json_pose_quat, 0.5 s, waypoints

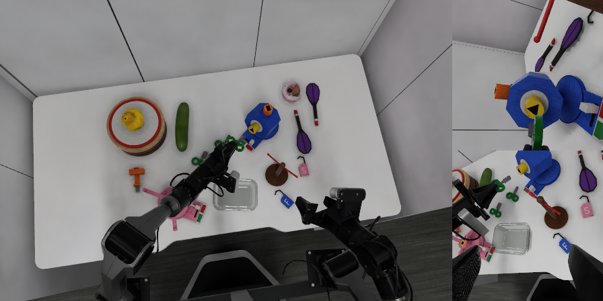R 170 -232 305, 64 31 -71, -5 -90 -43, 77. L 384 -59 142, 64 -69 -34, -30 19 -94, 6. Camera 65 2 1257, 27 -3 -96, -13 -99 0
{"right": {"position": [0.170, -0.232, 0.305], "rotation": [0.202, -0.919, 0.098, -0.324], "gripper": 0.077}, "left": {"position": [0.384, -0.059, 0.142], "rotation": [0.183, -0.332, 0.749, -0.543], "gripper": 0.006}}

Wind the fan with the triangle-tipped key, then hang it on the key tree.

{"right": {"position": [0.129, -0.262, 0.270], "rotation": [0.125, -0.918, -0.012, -0.377], "gripper": 0.079}, "left": {"position": [0.354, -0.149, 0.264], "rotation": [-0.033, -0.543, 0.510, -0.666], "gripper": 0.000}}
